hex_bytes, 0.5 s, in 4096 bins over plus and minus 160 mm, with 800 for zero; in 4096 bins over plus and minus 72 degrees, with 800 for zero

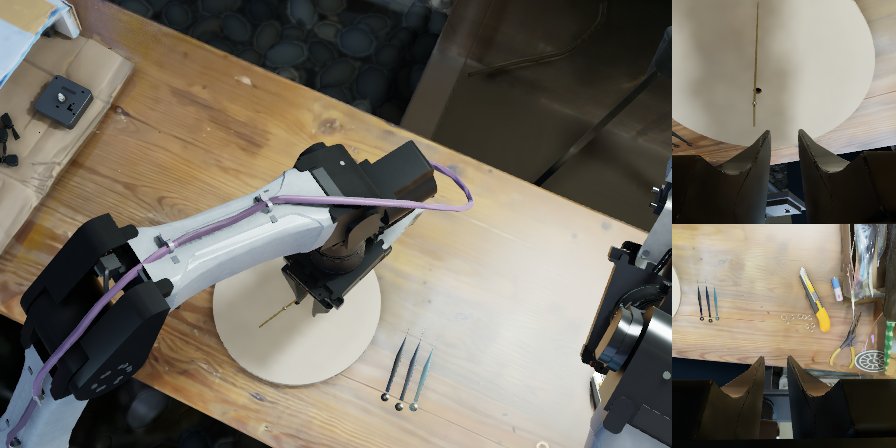R 235 789 191, 16 88 45, 94 1 -34, 17. L -25 1045 299, -1 100 -1, 72 0 -69, 20. Camera 1111, 0 94 35, 100 0 0

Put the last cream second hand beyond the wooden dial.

800800800800800800D157D46CD92B8007F3888C41
